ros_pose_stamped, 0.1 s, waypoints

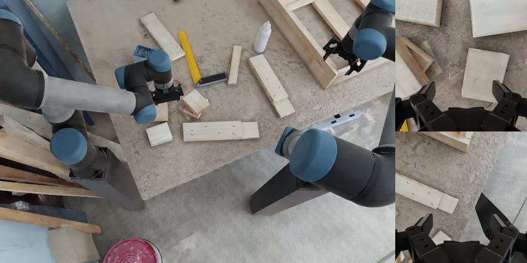R 325 -472 318, 0 1 -100, -66 -75 0, 85. L 271 163 87, 0 -1 -100, -28 96 -1, 85. Camera -309 20 1135, 39 0 -92, 5 -100 2
right_pose: {position: {x: 0.3248, y: -0.4715, z: 0.3179}, orientation: {x: -0.937, y: 0.350, z: 0.002, w: 0.002}}
right_gripper: {position: 0.0849}
left_pose: {position: {x: 0.2714, y: 0.1628, z: 0.0867}, orientation: {x: -0.144, y: 0.990, z: -0.003, w: 0.000}}
left_gripper: {position: 0.0847}

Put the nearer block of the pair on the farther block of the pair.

right_pose: {position: {x: 0.3248, y: -0.4715, z: 0.3178}, orientation: {x: -0.937, y: 0.350, z: 0.002, w: 0.002}}
left_pose: {position: {x: 0.2637, y: 0.2052, z: 0.0806}, orientation: {x: -0.078, y: 0.997, z: -0.003, w: 0.000}}
left_gripper: {position: 0.0850}
